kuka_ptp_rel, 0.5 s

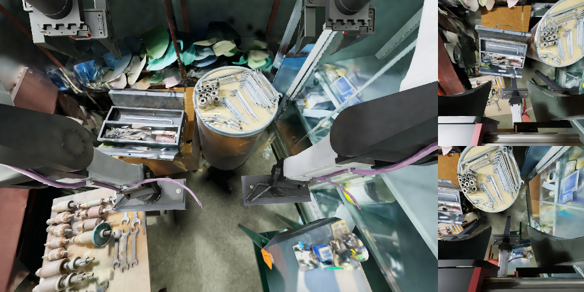R joints -11 85 111 -88 -6 -10, 272 -251 514, 47 1 -88, 0 -100 -1, 87. L joints 12 84 110 -87 6 9, 271 256 512, 48 0 -88, 2 -100 1, 87. Camera -81 3 753, 41 -4 -91, -5 -100 2

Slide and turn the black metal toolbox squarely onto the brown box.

R: PTP_REL {A1 7.34, A2 -2.22, A3 -3.72, A4 1.76, A5 -3.48, A6 -2.60}
R: GRIP(40.4)
L: PTP_REL {A1 2.38, A2 -3.55, A3 -10.47, A4 8.52, A5 -1.37, A6 -1.57}
L: GRIP(54.5)
